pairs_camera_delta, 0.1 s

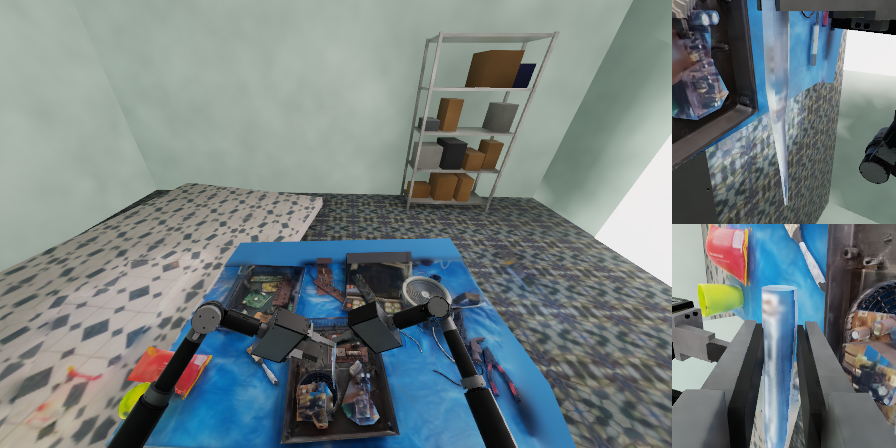R 4 333 647, -85 44 29, 53 72 45, 11. L -39 337 603, 85 46 27, 53 -71 -46, 81. Base. Camera 820, 0 -85 -53

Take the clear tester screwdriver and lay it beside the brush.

R: position x=+0 y=+0 z=+0 rotation rx=-0.1 ry=+0.1 rz=+0.0 grip=-11 | L: rotation rx=+0.0 ry=+0.1 rz=+0.1 grip=-2 | base forward=+0 left=+0 turn_left=+0.0
